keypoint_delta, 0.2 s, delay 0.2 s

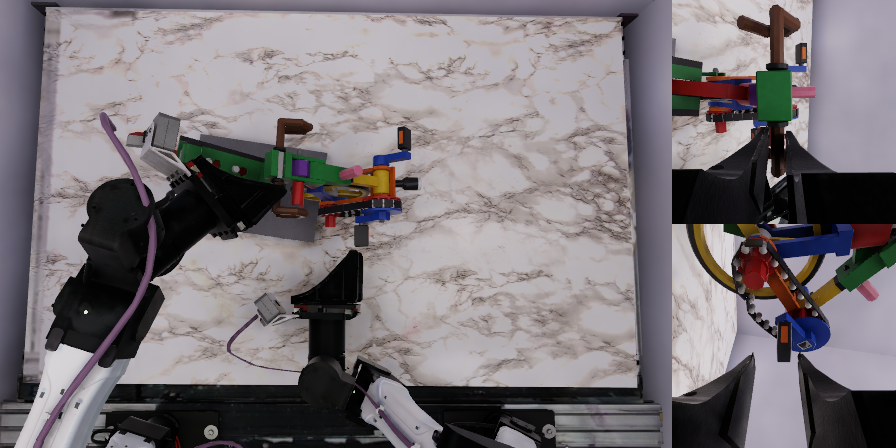R 30 713 4, 1 5 100, -19 -98 5, 35. L -79 581 95, 63 41 66, 53 -85 1, 10. Camera 853, 1 100 8, 100 -1 0

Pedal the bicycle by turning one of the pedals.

R502488445510503500513493500 L500500500494508500505492501
